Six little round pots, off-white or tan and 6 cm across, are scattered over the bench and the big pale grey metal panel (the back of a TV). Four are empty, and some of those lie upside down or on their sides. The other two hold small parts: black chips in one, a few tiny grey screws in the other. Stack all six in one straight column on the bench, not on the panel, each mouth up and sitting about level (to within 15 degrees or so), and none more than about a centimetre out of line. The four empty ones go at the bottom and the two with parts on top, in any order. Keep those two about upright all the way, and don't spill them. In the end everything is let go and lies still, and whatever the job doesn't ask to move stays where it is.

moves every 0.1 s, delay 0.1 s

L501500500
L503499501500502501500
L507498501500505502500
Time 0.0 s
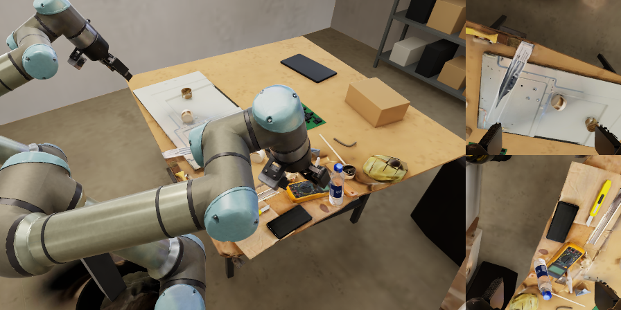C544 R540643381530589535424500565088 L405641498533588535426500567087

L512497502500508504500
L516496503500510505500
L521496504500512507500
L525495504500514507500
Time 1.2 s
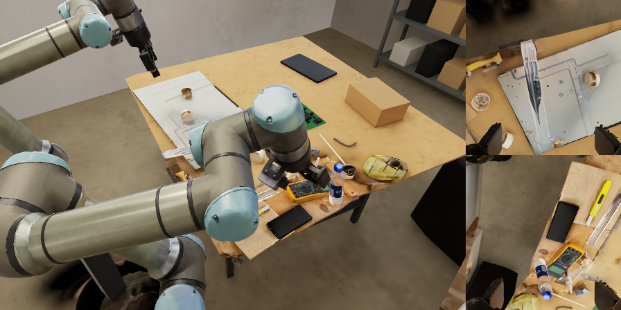C544 R540643381530589535424500565088 L435639503523596516482488598087

L553512508498530509500
L555516508497530509500
L555520507496531508500
L556523506495532507500
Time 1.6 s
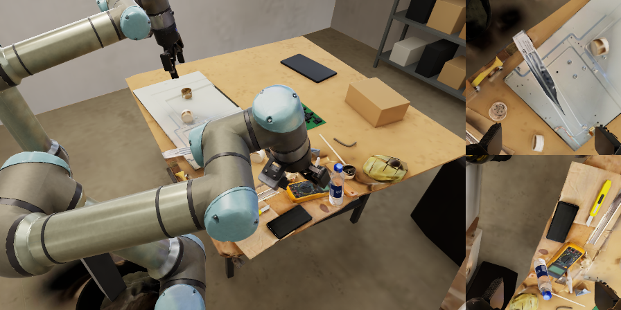C544 R540643381530589535424500565088 L455644506517598506520491598087

L556527505494532506500
L557531504494532505500
L555535504493532504500
L554538503493533503500
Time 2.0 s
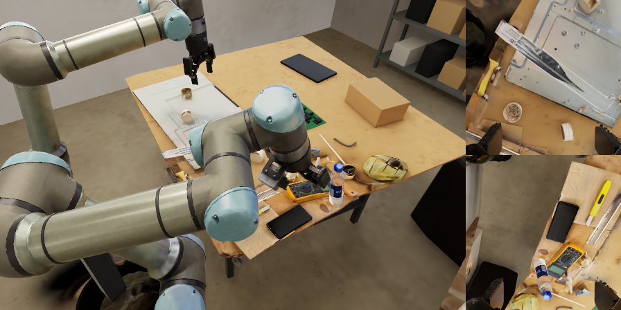C544 R540643381530589535424500565088 L475654508509599493557500582087

L552542501492532503500
L551545499492531502500
L549547498492530502500
L545549498491530500500
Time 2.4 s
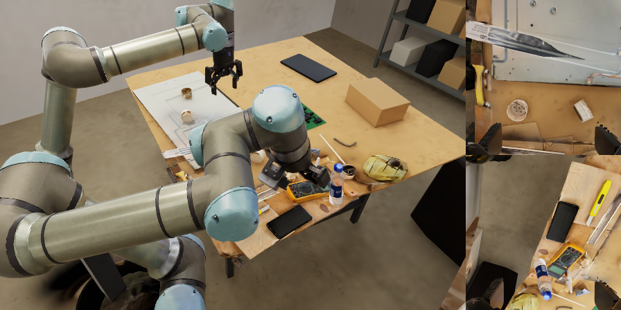C544 R540643381530589535424500565088 L494669508501598482585509553087

L542550497491529500500
L538552495490527499500
L536551494490526499500
L532551493490525498500
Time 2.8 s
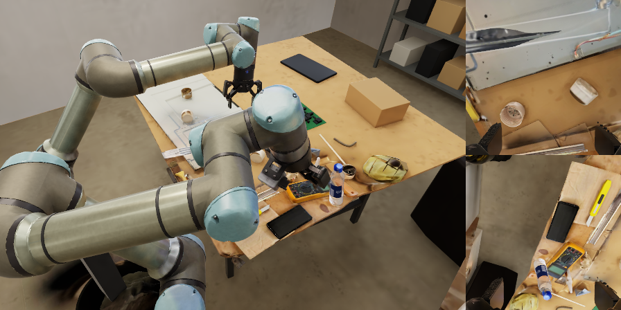C544 R540643381530589535424500565088 L507685507494596473597513522087

L529550493490523497500
L525549491491521497500
L522547491491519497500
L519544491492518497500
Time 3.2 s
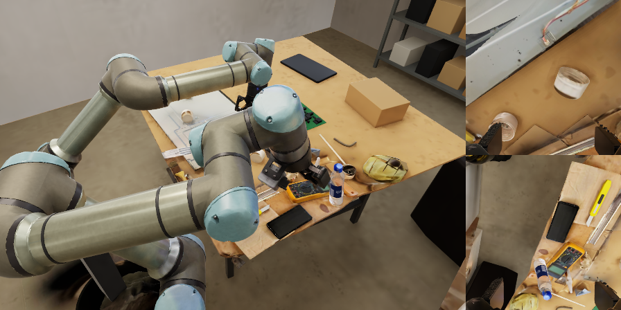C544 R540643381530589535424500565088 L519705504486592463599510488087

L516541492492516497500
L513536492493514498500
L511532493493512498500
L508527494494510498500
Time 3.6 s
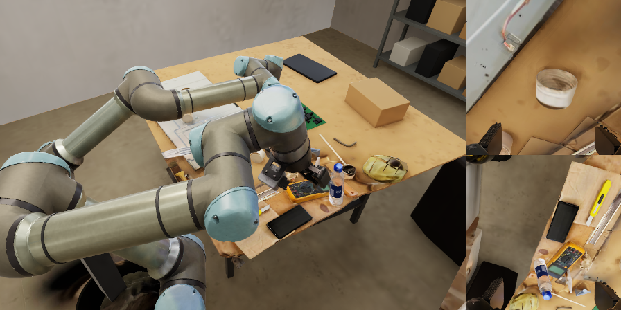C544 R540643381530589535424500565088 L524719501482589457595504468087

L506522495495508498500
L504516496497506499500
L503510497498504499500
L502505498
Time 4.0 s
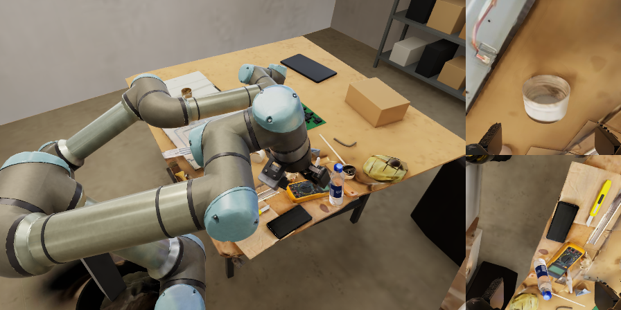C544 R540643381530589535424500565088 L526726499479587454591500459087

L501502499
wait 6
L500506500
L499511500500499500500
L498515499
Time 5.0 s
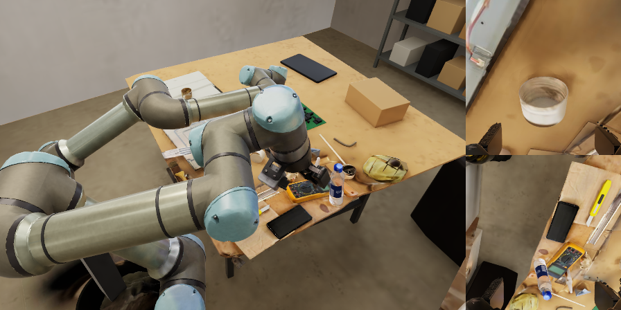C544 R540643381530589535424500565088 L527728499479586454591500458087

L498515499
L499512500
L499513501501499500500
L498514500
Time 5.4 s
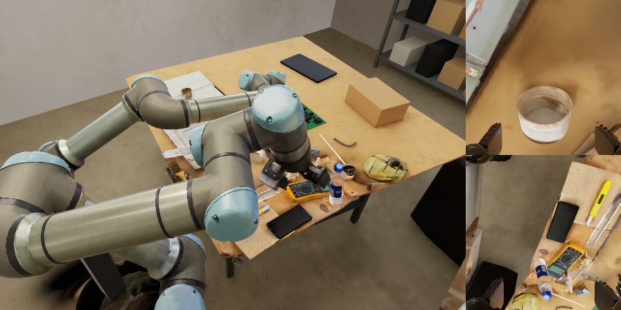C544 R540643381530589535424500565088 L526734499480586454591500459087

L498514500
L498512500500499500500
L499513500
L499510500500499500460
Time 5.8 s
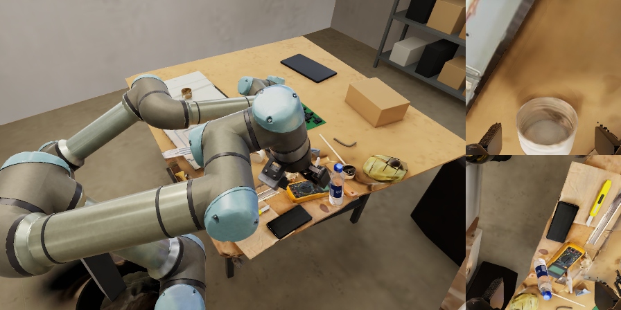C544 R540643381530589535424500565088 L526739498480587454592500460087

L499506501500499500460
L498503501500499501460
L499500501500500501460
L499500501500500500460
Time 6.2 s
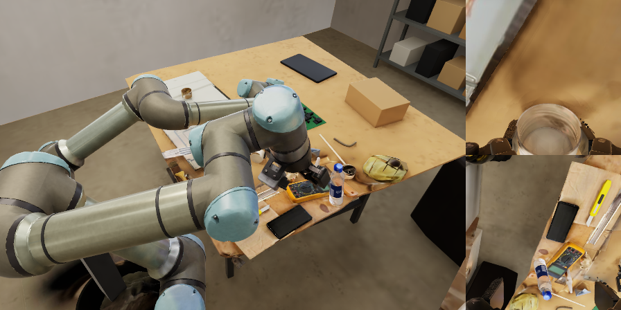C544 R540643381530589535424500565088 L526741498480587454592500461058

L499500500500500500460
L499495500500500500460
L499488500
L500483500
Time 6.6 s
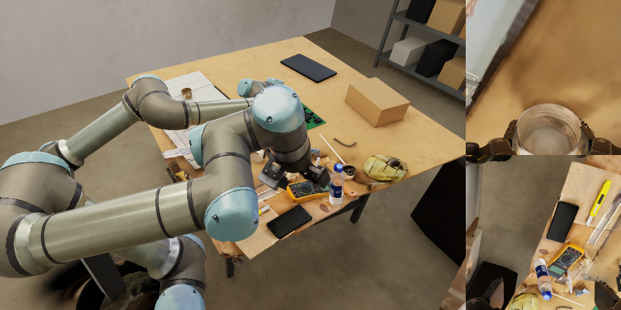C544 R540643381530589535424500565088 L525740498480586454592500461058

L500482500
L501481501508496500490
L500482502515493501490
L500482502521490502490
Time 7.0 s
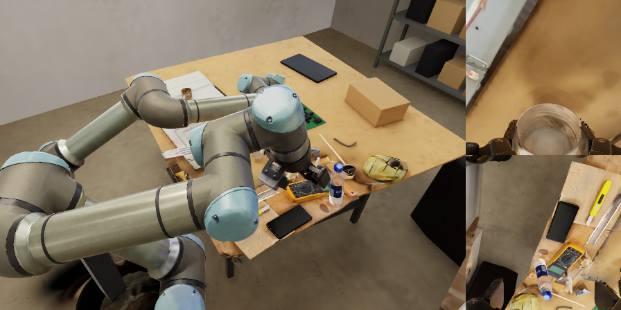C544 R540643381530589535424500565088 L526735499480588458593503463058

L500482502521490502490
L500482501521489502490
L499482501521490502490
L500482502521490502490
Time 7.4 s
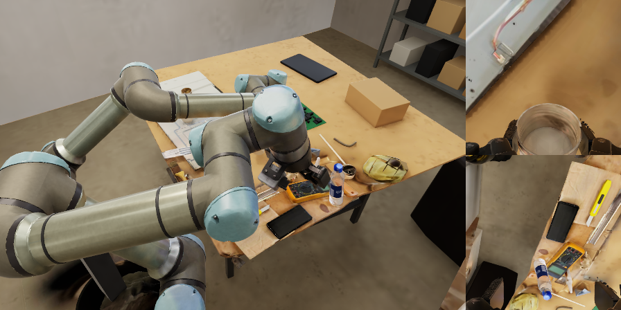C544 R540643381530589535424500565088 L526729499482596480596513477058

L500482502521490502490
L500482502521490502490
L499482502521490502490
L499482502521490502490
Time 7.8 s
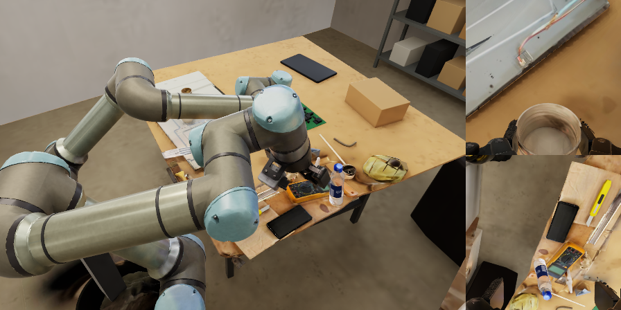C544 R540643381530589535424500565088 L526723500480598504598520494058

L499482501521490501490
L499482501521490502490
L499482501521490502490
L499481502521490502490
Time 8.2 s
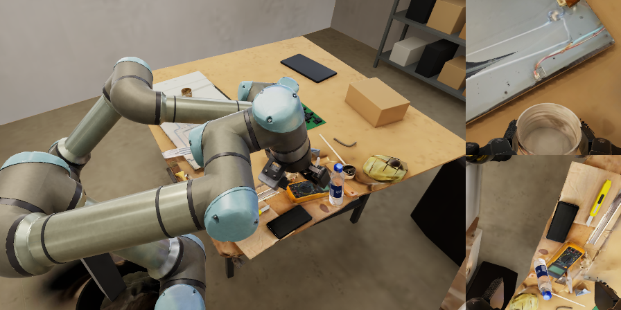C544 R540643381530589535424500565088 L526717500476593527597522511058

L499482502521490502490
L499480502521490502490
L500481502521490501490
L500489501513494501490
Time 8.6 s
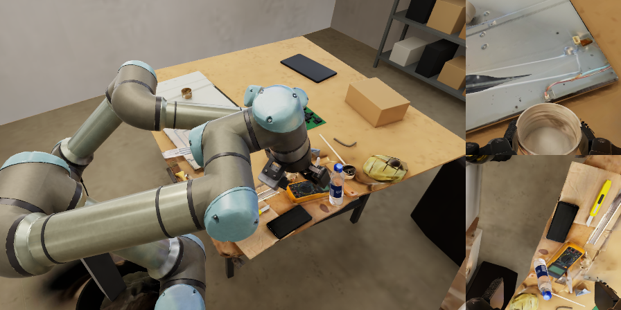C544 R540643381530589535424500565088 L525711501470584544594519527058

L500495500506497500490
hold
hold
hold
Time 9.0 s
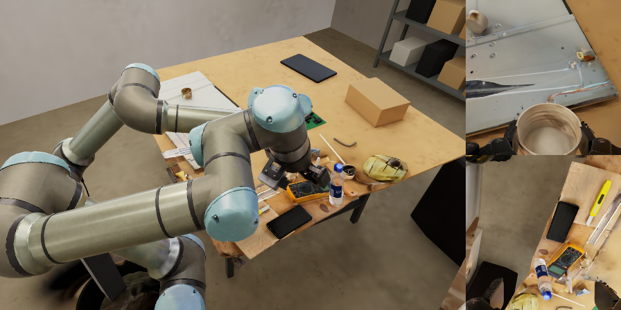C544 R540643381530589535424500565088 L525709501467579552593516534058

hold
L499503500501499501490
L497511500504497501490
L495523499509493502490
L492534497514490503490
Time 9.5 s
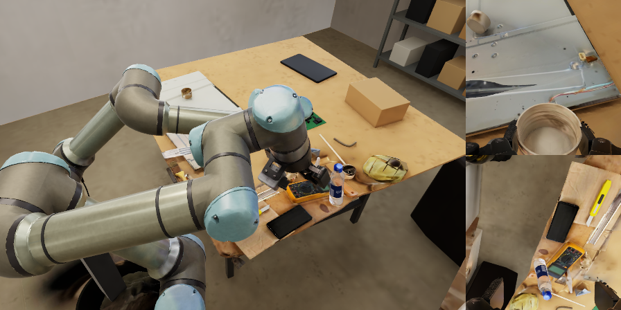C544 R540643381530589535424500565088 L525711501465577554591516537058

L491540496518489504490
L491541496520490503490
L492539497520492502490
L493535497518494501490
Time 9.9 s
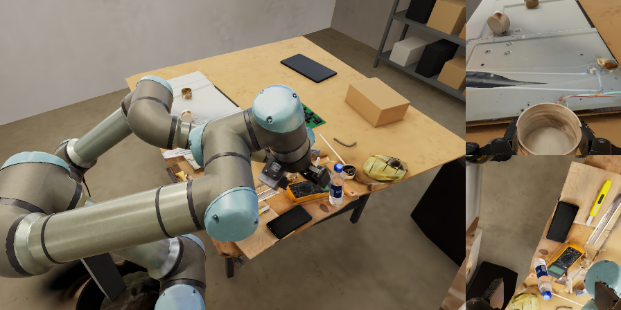C544 R540643381530589535424500565088 L521725500455562564585509551058

L494528497515496500490
L497518498510498500490
L498508499504500500490
L500502500
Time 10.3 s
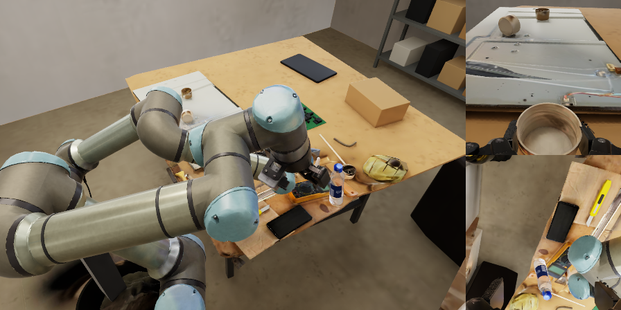C544 R540643381530589535424500565088 L520734499451550571583500556058

hold
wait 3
L500505500
L500510501
L500515501
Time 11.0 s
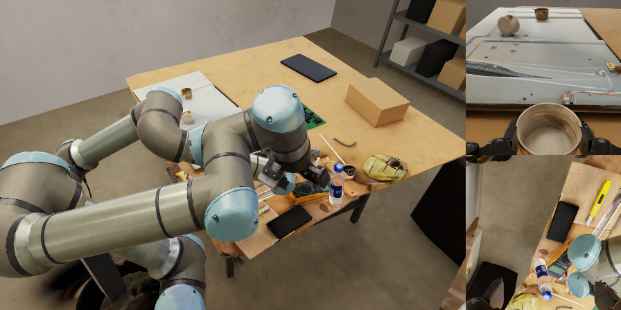C544 R540643381530589535424500565088 L520734499452550572583500556058

L499517502
L499514501
L498512501
L498508501500499500530
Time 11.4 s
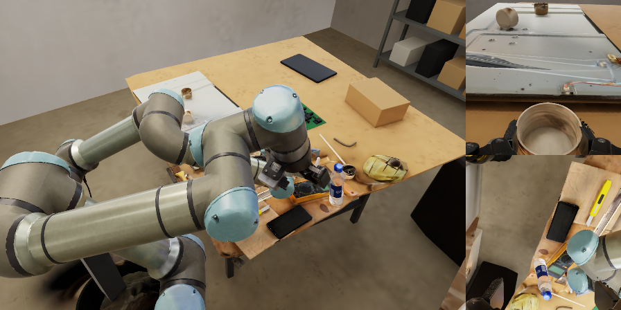C544 R540643381530589535424500565088 L520739499452550572583500556058

L499506501500499500530
L499503501500499500530
L499502501500500500523
L499496501500500500512
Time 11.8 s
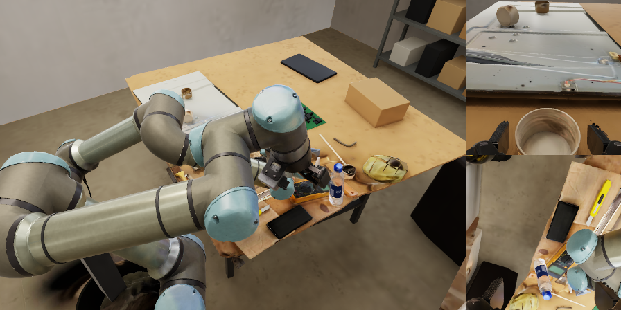C544 R540643381530589535424500565088 L520740499452551571583500556082

L499490501
L502485497
L505487493
L507489489
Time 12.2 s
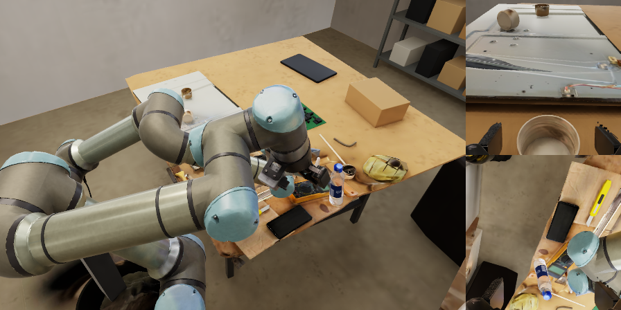C544 R540643381530589535424500565088 L520737499451550571583500556087

L507491489
L507492489
L507492489
L507492489
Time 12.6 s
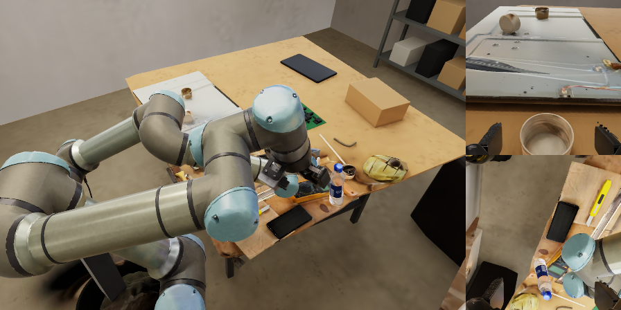C544 R540643381530589535424500565088 L523733495452551571583500556087

L507493489
L507493489
L507492489
L507492490
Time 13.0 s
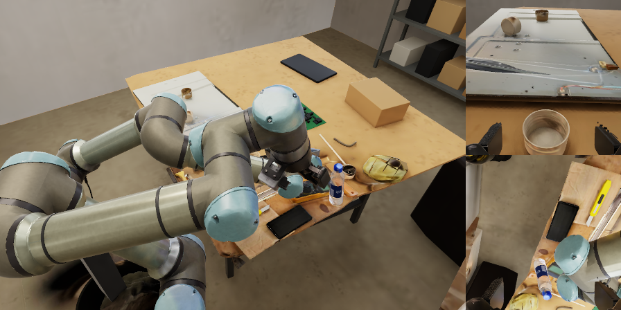C544 R540643381530589535424500565088 L525729491452551571583500556087

L507492490
L507492489
L507492489
L504496493
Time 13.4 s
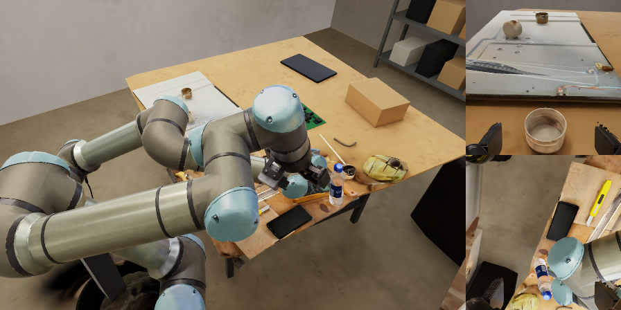C544 R540643381530589535424500565088 L528726487452551571583500556087

L501500497
L499502500
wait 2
L497501504500497499500
L487502515500491496500
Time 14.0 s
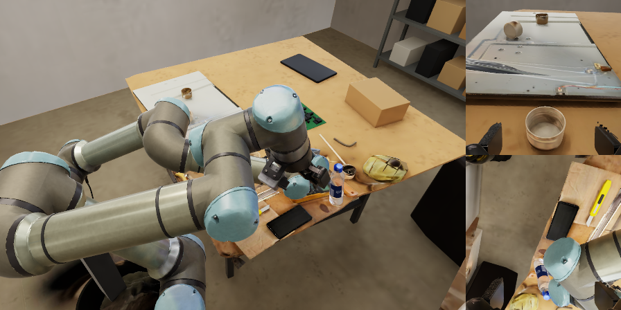C544 R540643381530589535424500565088 L529725486451551571583500556087

L474501532500481491500
L459501548499471487500
L448498559500462483500
L439497564500455480500
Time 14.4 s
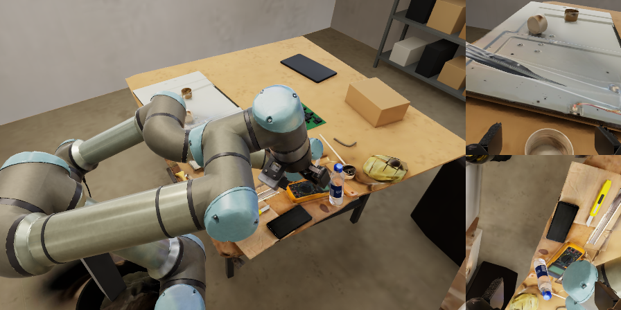C544 R540643381530589535424500565088 L518726498441557557565492576087

L433496566502448479500
L429494566503443479500
L428491565504440480500
L430486563504438481500
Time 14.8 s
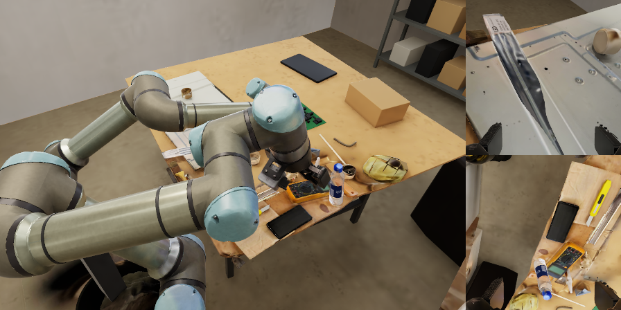C544 R540643381530589535424500565088 L494725522434573516501480598087

L432484559503438484500
L437480555502439486500
L442477551501443488500
L447475547500447489500
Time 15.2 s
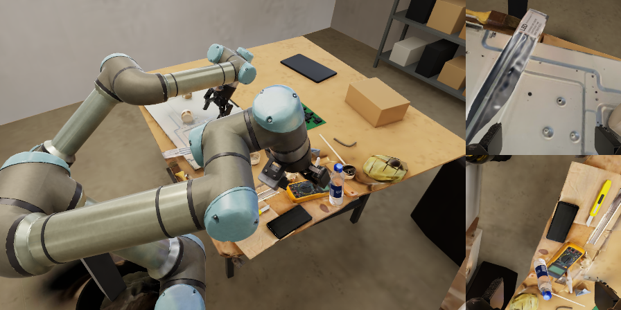C544 R540643381530589535424500565088 L470719543455585473429484569087

L453475542499454491500
L460477535498462493500
L470481527498472495500
L481488517499483497500
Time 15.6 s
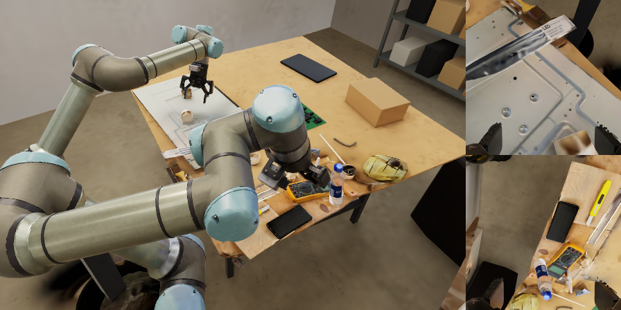C544 R540643381530589535424500565088 L453711558485588455402494520087

L492493508500493499500
L498497502
hold
hold
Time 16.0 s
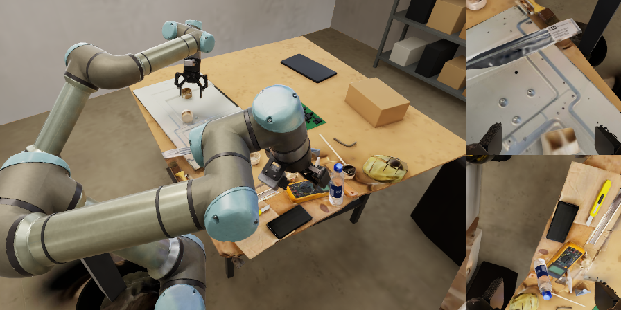C544 R540643381530589535424500565088 L450708561491588453401496510087

hold
L492516509500492499500
L476544526498478496500
L468555532497472495500
L477536521498481496500
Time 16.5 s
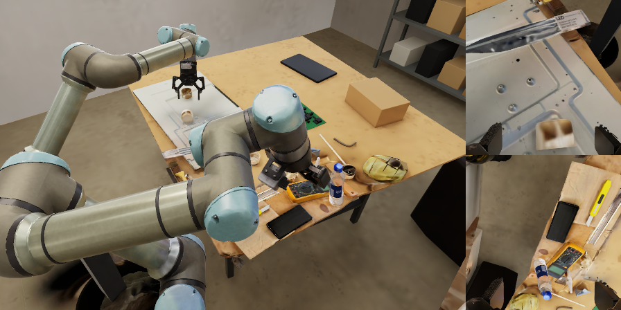C544 R540643381530589535424500565088 L445717566501587451400498495087

L493512506499494499500
hold
hold
hold
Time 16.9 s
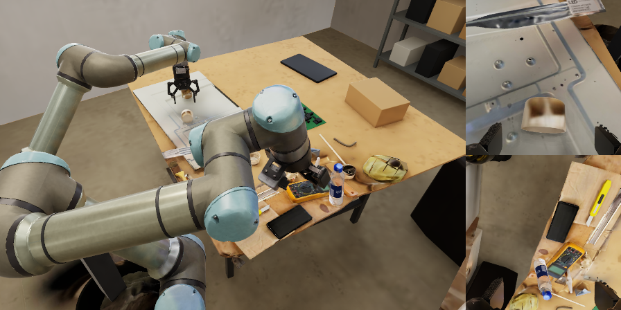C544 R540643381530589535424500565088 L442723569508587451401500484087

hold
L501505497
L501510495500501500500
L502513492500502500500
L503511493
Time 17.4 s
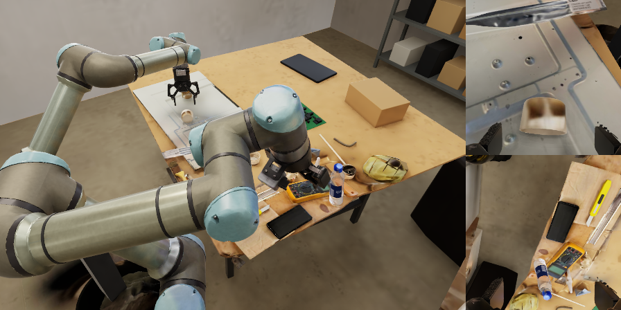C544 R540643381530589535424500565088 L442726568508586450401500484087

L503511493501502500500
L502512493501502500500
L502512493500503500500
L502512493
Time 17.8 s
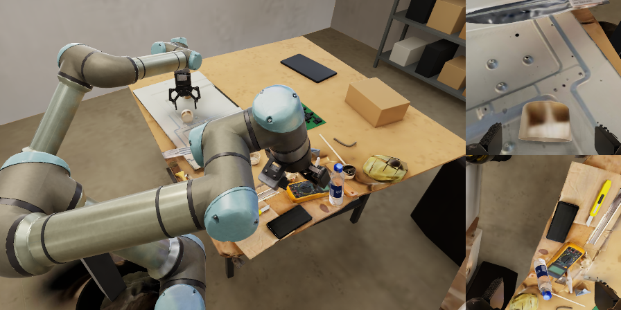C544 R540643381530589535424500565088 L443730566506587451401500487087

L503512493500502500500
L503514492
L502509495500502500460
L501504497500501500460
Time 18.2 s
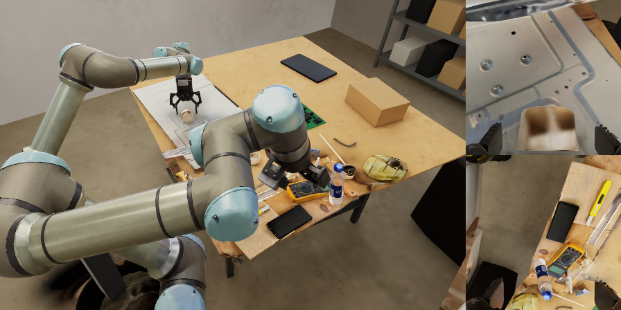C544 R540643381530589535424500565088 L443735563505587450401500489087

L500500499500501500460
L500500499500500500460
L500499500500500500460
L500499500500500500460
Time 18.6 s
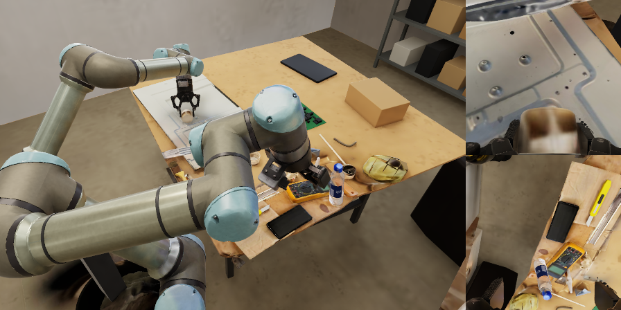C544 R540643381530589535424500565088 L444736563505586450400500490056

L500493500500500500460
L501488500
L501483500
L501481501
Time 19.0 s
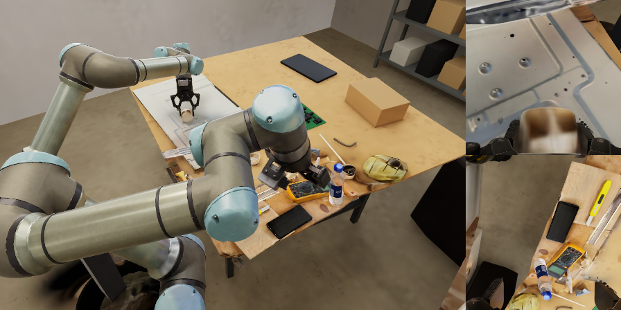C544 R540643381530589535424500565088 L443734563505586450400500490056

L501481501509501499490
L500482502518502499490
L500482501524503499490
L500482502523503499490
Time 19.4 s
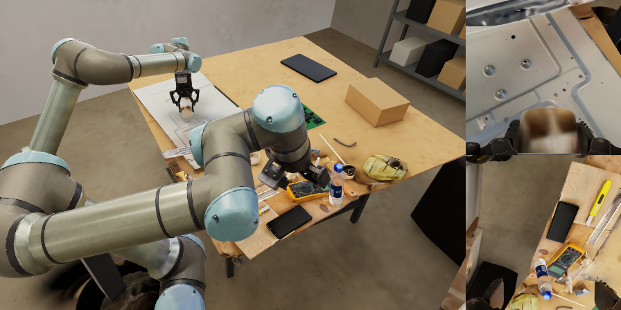C544 R540643381530589535424500565088 L443728563505592462400502492056

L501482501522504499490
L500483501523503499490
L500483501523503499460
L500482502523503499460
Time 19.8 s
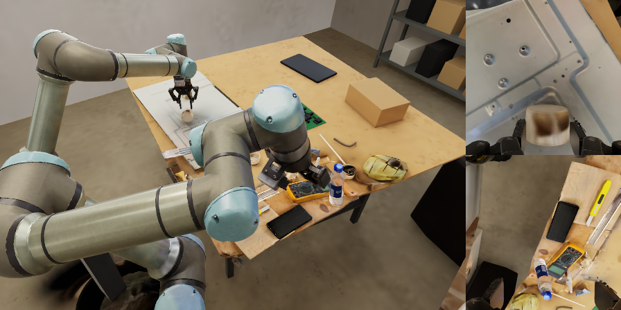C544 R540643381530589535424500565088 L444722564505599489400504497039

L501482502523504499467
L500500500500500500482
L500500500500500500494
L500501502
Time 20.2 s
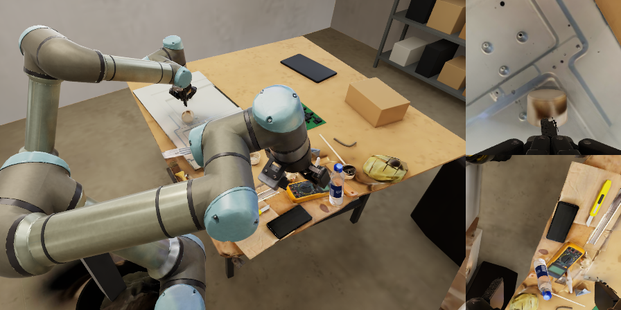C544 R540643381530589535424500565088 L444719564505600506400505501000

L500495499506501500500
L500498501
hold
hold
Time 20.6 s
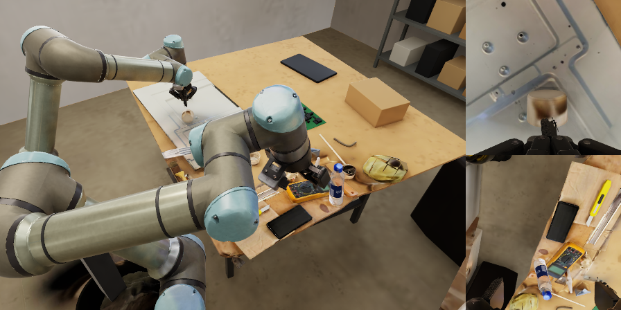C544 R540643381530589535424500565088 L444718564505600507400505501000

hold
L501502502493500500540
L501504504487500501540
L501506505482500501540
